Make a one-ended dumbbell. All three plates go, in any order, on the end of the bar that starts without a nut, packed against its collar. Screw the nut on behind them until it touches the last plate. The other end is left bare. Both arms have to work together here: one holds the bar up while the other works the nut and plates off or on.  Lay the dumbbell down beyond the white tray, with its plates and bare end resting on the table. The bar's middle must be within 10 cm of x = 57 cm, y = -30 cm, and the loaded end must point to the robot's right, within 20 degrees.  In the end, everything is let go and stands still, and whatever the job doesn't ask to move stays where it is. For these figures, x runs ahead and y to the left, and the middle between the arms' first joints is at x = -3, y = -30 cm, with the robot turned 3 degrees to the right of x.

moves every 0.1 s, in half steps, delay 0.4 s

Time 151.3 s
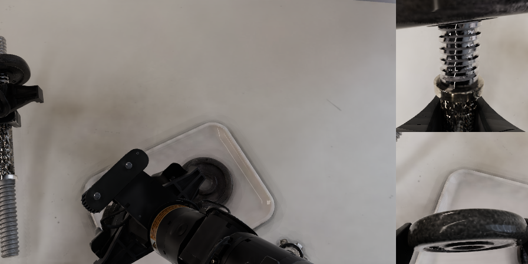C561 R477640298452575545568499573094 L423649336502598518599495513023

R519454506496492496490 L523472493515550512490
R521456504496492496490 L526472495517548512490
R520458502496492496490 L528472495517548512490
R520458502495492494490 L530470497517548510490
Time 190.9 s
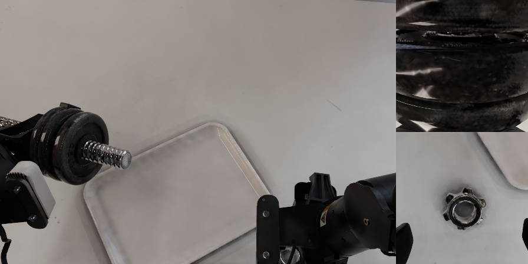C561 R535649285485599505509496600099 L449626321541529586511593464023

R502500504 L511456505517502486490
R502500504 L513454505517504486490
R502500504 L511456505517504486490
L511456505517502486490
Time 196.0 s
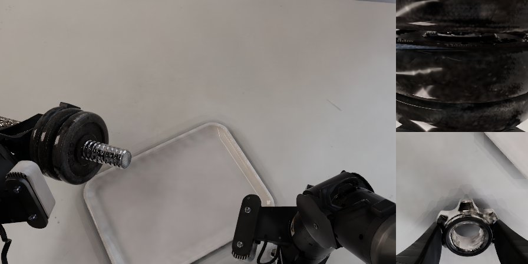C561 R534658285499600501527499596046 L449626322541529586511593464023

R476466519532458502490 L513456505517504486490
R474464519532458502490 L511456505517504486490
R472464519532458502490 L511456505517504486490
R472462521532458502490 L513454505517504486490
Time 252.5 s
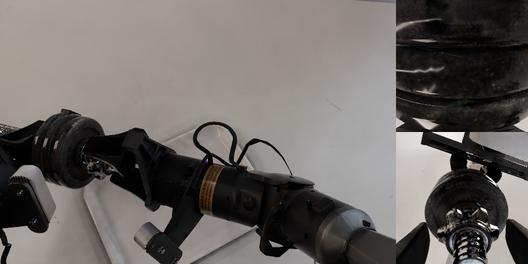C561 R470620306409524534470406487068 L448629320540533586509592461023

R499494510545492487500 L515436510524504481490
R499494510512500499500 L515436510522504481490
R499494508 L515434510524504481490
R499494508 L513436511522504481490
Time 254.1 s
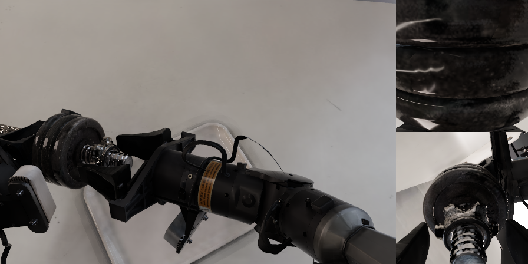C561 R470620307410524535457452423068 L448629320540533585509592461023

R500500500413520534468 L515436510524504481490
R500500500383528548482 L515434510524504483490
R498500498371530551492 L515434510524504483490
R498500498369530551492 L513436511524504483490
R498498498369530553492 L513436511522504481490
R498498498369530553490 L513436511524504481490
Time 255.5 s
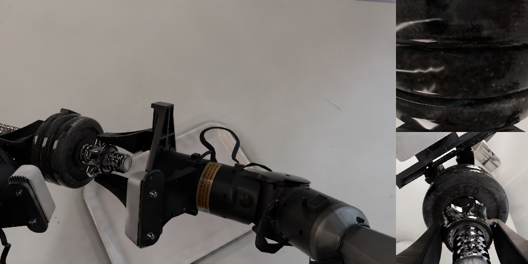C561 R470621308410524536520448583046 L448629321540532586509592461023

R500496498369532553490 L517436510522504481490
R500496498369532553490 L515436510522504481490
R500496500369532553490 L517436510522504481490
R500496502367532553490 L515436510522504481490
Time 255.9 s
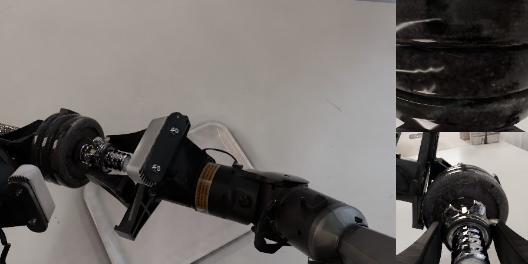C561 R469621308410524536542526587046 L448629321540532586509592461023

R502498502367532553490 L515438510522504481490
R502498500454512519524 L515436510522504481490
R502498500540492483524 L517436510524504481490
R502498500604476458515 L517436510522504483490
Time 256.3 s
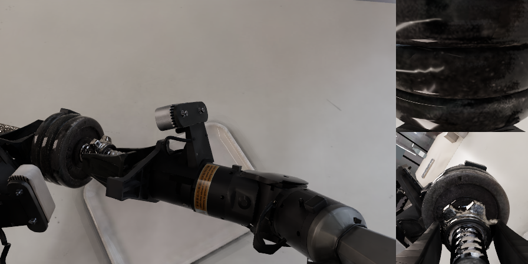C561 R469621307410524536537586535046 L448629321540533586509592461023

R502500498629470449500 L517436510524504483490
R502500498637468444500 L515438510522504483490
R502502498639468444500 L513436511524504483490
R502502498639468444500 L513436511522504483490
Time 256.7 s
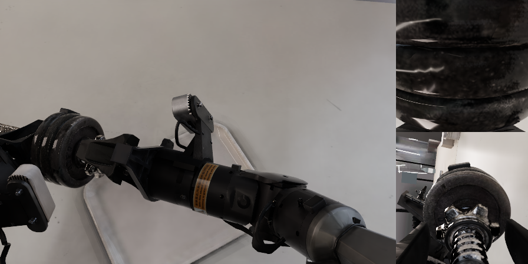C561 R469621307410523536535589530068 L448629321540533586509592461023

R502504498638468442500 L513436511522504481490
R504504498636468442500 L515438510522504481490
R504504500636468442500 L515436510522504483490
R504504500636468442500 L515436510524504483490
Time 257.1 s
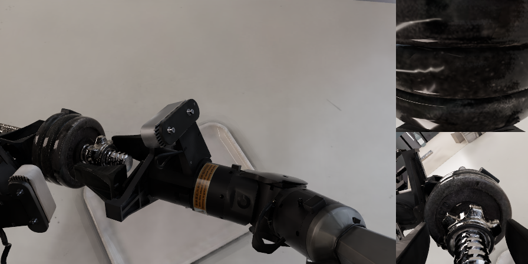C561 R468620308409522536542531585068 L448629321540533585509592461023

R504502502639468444500 L513438511522504483490
R504502502639468444500 L513436511524504483490
R504502502637468444500 L513436511522504483490
R504502504637470444500 L515436510524504483490
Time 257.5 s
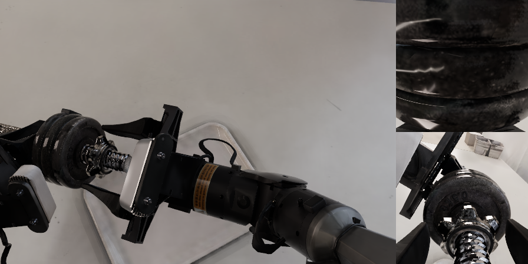C561 R468620307409522536522453585068 L448629320541533585509592461023

R504502504637470444500 L515436510522504483490
R506502503637470444500 L515436510524504483490
R504500504635470444500 L513438511522504481490
R504500504548490478468 L513436511524504483490
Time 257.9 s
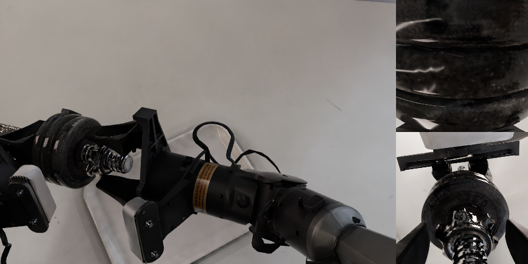C561 R468620307409522535488405528068 L448629320541533585509592461023

R505498506461510514468 L513436511524504481490
R504498504400526540482 L515436510524504481490
R502496502377530548492 L513436511524504483490
R502498502371532549492 L515436510522504483490
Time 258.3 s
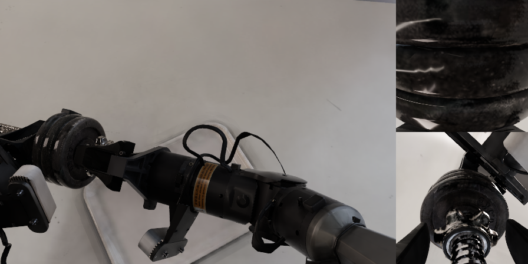C561 R468621307409523534464415462054 L448629320541533585509592461023

R502498502367532551492 L513436511522504483490
R502500502367532551490 L513438511522504483490
R504500502367532551490 L513438511522504481490
R504502502367532551490 L515438510522504481490
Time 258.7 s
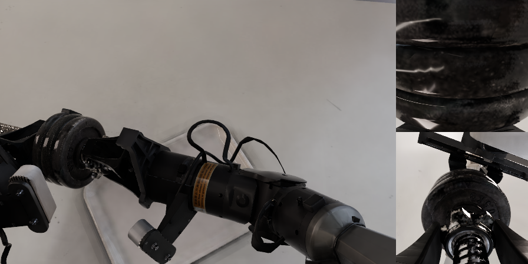C561 R468621307409523535485404524046 L448629321541532585509592461023

R504502502367532551490 L515438510522504481490
R504502502367532551490 L513436511522504481490
R504502500367532551490 L513436511522502481490
R502502500365532552490 L513436511522502481490
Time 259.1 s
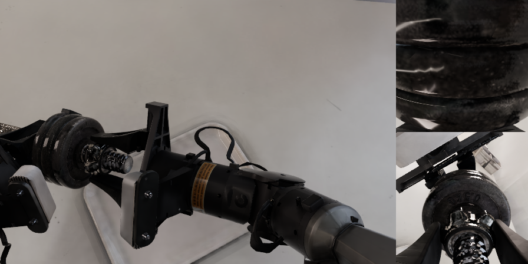C561 R468621308409523536519447583046 L448629320541533585508592461023

R502502500365532552490 L513436511522502481490
R502502500365532552490 L511436511522502481490
R502502498365532552490 L511436511522502481490
R502502498367532551490 L511436511522502481490
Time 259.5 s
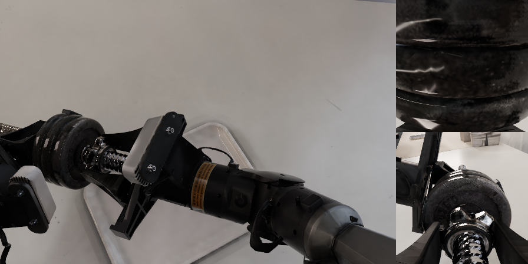C561 R468621308410523536541525588046 L449629320541533585508592461023

R502500498369532551490 L511436511522502481490
R502500498411522534524 L511438511522502481490
R502500498454512517524 L511438511522502481490
R502500498489502505515 L511438511522502483490
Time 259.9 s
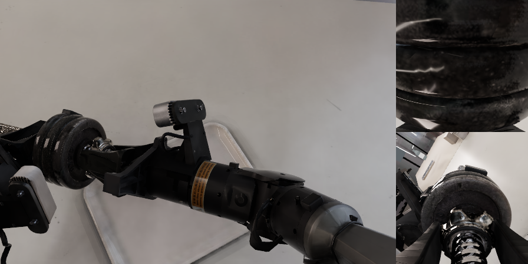C561 R468621308410524536537586534046 L449629320541533585508592461023

L511436511522502483490
R502500496 L511438511522502483490
R500500496 L511438511522502483490
R500500496 L511438511522502483490
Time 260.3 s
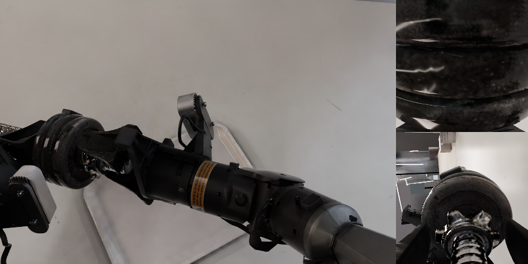C561 R468621308410524537523597494068 L449629320541532585509592461023

L511438511522504483490
L511438511522504483490
L513438511522504483490
L513438511522504483490
L513438511522504481490
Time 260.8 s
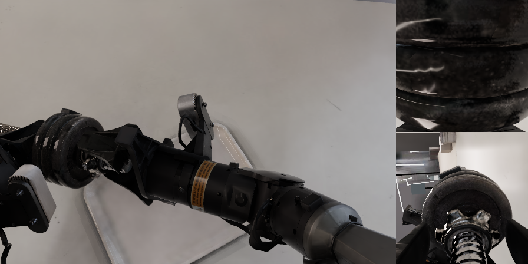C561 R468621308410524536523597495068 L448629320541532585509592461023

L513438511522504481490
L513438511522504481490
L515436510522504481490
L515436510522504483490
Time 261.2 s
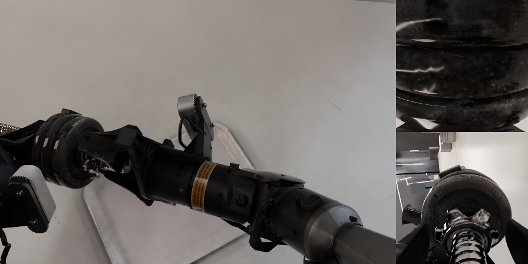C561 R468621308410524536524597495068 L448629320541533585509592461023

L515438510522504483490
L513438511522504483490
L513438511522502483490
L513438511522502483490
R502498500542490483500 L513438511522504483490
R502498500585480466500 L513438511522504483490
R500498498617472452500 L513438511522504483490
R500498498629470449500 L515438510522504483490
R500500500633468447500 L515438510522504483490
R500502500633470447500 L515438510522504483490
R500502500633468447500 L513438511522504483490
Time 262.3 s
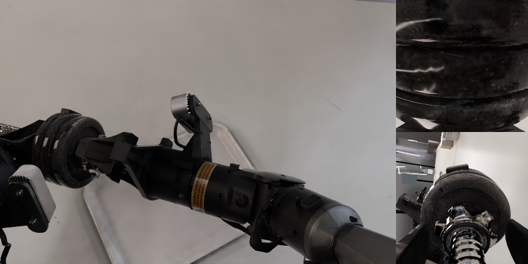C561 R468621308410523536535588531068 L448629320541532585509592461023

R500502500633470447500 L513438511522504483490
R500502500633470447500 L513438511522504483490
R500502502633470447500 L513438511522504483490
R502504504631470447500 L515438510522504483490
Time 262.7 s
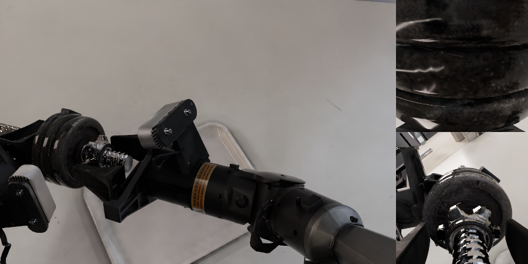C561 R468621308409523536542529586068 L448629320541532585509592461023

R502504504631472447500 L515438510522504483490
R502504504631472447500 L513438511522504483490
R503504506631472447500 L513438511522504483490
R503504506629472447500 L513438511522504483490
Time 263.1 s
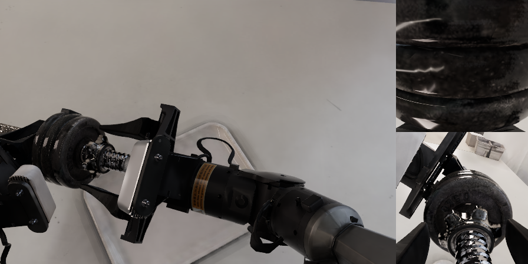C561 R468620307409522535521451585068 L448629320541532585509592461023

R503502508629472447500 L515438510522504483490
R503500508631472447500 L515438510522504483490
R503500508631472447500 L513438511522504483490
R503498508633472449500 L513438511522504483490
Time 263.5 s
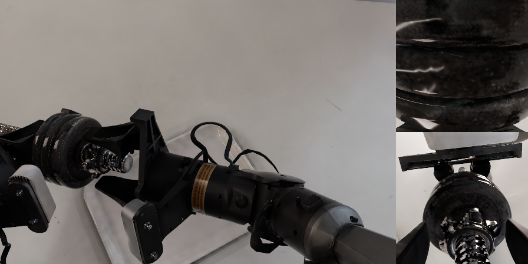C561 R468621307409522534487405527068 L448629320541532585509592461023

R503498508631472449500 L513438511522504483490
R501498508544492483468 L515438510522504483490
R501498508456514517468 L515438510522504483490
R501496508394528540482 L513438511522504483490
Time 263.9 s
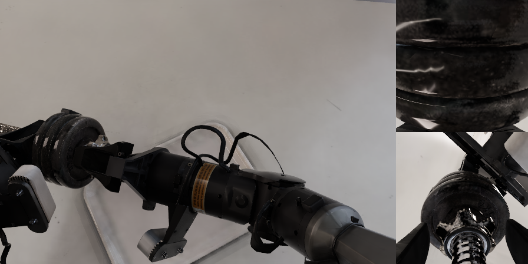C561 R468621307409524533462421452068 L448629320541532585509592461023

R499496506371534551492 L513438511522504483490
R499496506365534552492 L513440511522504483490
R499498506363534552492 L513438511522504483490
R499500508363534552490 L513438511522504483490
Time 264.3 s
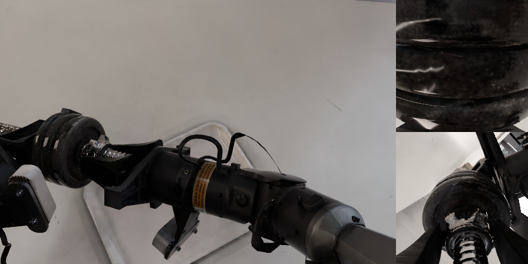C561 R468621307409524534461423450046 L448628321541532585509592461023

R499500508363534552490 L513438511522504483490
R499502508363534552490 L513438511522504483490
R499502508363534552490 L513438511522502483490
R499504506363534552490 L513438511522502481490
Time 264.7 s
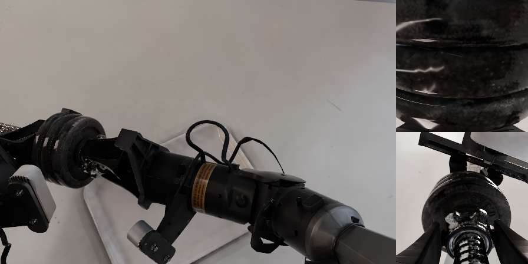C561 R468621307409523534485404524046 L449628320541532585509592461023

R499506506363534552490 L511438511522502481490
R499506506363534552490 L509438511522502481490
R499506506363534552490 L509438511522502481490
R498508504363532552490 L511438511522502481490
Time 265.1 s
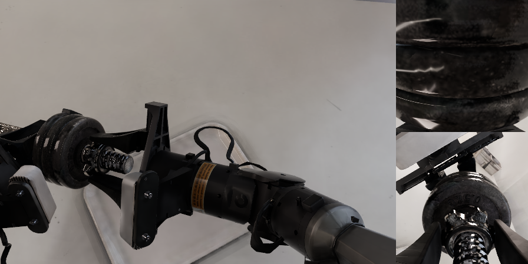C561 R468620307409522535519447583046 L449628320541532585508592461023

R498508504363532552490 L511438511522502481490
R498508502363532554490 L511438511522502481490
R496506502363532554490 L511438511522502481490
R496506500363532554490 L511438511522502481490
